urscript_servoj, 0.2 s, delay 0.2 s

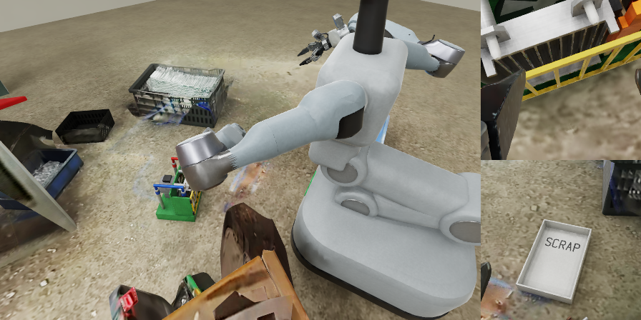R joints -133 51 109 123 51 -33 -52, 303 -437 543, 74 33 -58, 42 -91 1, 101. L joints -15 -40 88 -111 -118 -5 -56, 487 190 259, 56 4 -83, 6 -100 0, 61. Camera -36 773 1090, 34 -62 -71, -88 -48 0
servoj([-2.3160, 0.8884, 1.8978, 2.1443, 0.8951, -0.5775, -0.9127]) # right
rq_move(0) # right
servoj([-0.2601, -0.7048, 1.5272, -1.9400, -2.0674, -0.0876, -0.9835]) # left
rq_move(102) # left

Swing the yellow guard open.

servoj([-0.2961, -0.7505, 1.4839, -1.7906, -2.2554, 0.1204, -0.9159]) # left
rq_move(255) # left
